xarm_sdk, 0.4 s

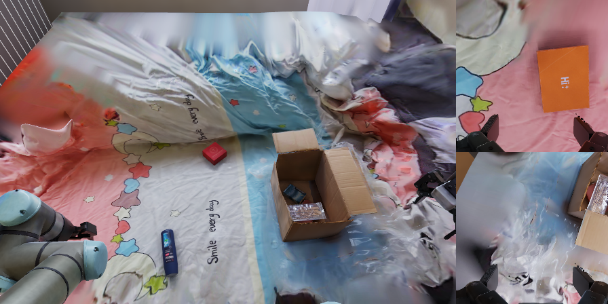R 430 -520 299, 0 0 -100, 91 42 0, 87. L 437 408 83, 15 6 -99, -33 95 1, 88. Camera 121 -52 916, 63 1 -78, 2 -100 0
right.set_servo_cartesian([429.9, -520.1, 298.5, 180.0, 0.0, 114.7])
right.set_gripper_position(847)
left.set_servo_cartesian([436.6, 408.4, 83.2, 179.4, 9.3, -161.1])
left.set_gripper_position(850)

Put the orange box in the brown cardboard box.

right.set_servo_cartesian([429.9, -520.3, 298.5, 180.0, -0.1, 114.7])
right.set_gripper_position(850)
left.set_servo_cartesian([386.7, 440.5, 66.9, 179.9, 10.2, -153.9])
